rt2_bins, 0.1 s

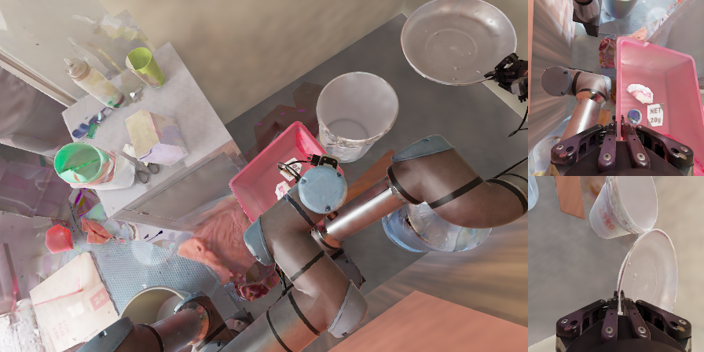R 270 -1030 436, 62 -7 -78, 78 1 62, 6. L 224 -273 582, 11 -9 -99, 99 13 10, 9. Camera 125 -167 1299, 31 -3 -95, -52 -84 -14

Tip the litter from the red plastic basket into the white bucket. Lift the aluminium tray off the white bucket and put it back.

0 128 128 128 128 129 129 255 137 107 130 124 128 119 254
